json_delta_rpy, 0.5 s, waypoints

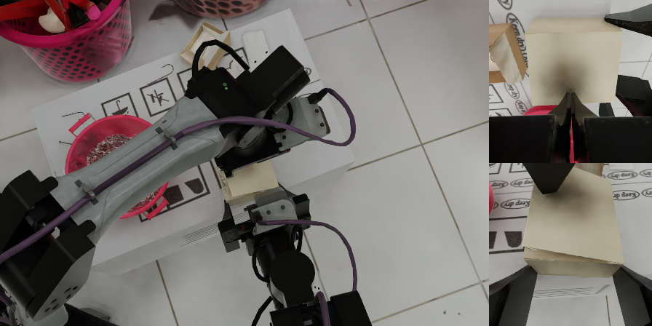R 299 18 25, 72 64 -25, 66 -75 -1, 82. L 331 64 91, 9 -15 -99, -75 -66 3, 0. Camera 148 -29 966, 20 8 -98, 38 -92 0

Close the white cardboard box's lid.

{"right": {"grip": 0.88}, "left": {"position": {"x": 0.9, "y": 3.6, "z": -12.7}, "rotation": {"roll": -2.4, "pitch": -3.9, "yaw": -1.3}}}
